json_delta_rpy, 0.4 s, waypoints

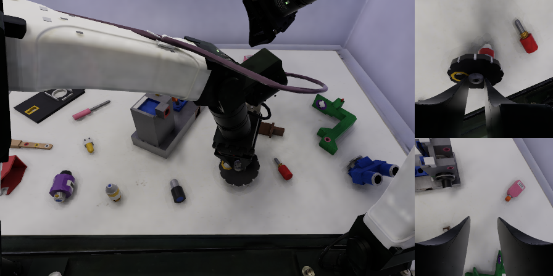R 462 -167 214, 58 48 -65, 76 -61 23, 44. L 211 -113 57, 25 -30 -92, -38 -90 19, 24. Camera -85 -25 483, 64 -4 -76, -3 -100 3

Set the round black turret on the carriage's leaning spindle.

{"right": {"grip": 0.49}, "left": {"position": {"x": -3.8, "y": 10.9, "z": 46.0}, "rotation": {"roll": -2.4, "pitch": -4.2, "yaw": -3.7}, "grip": 0.00}}
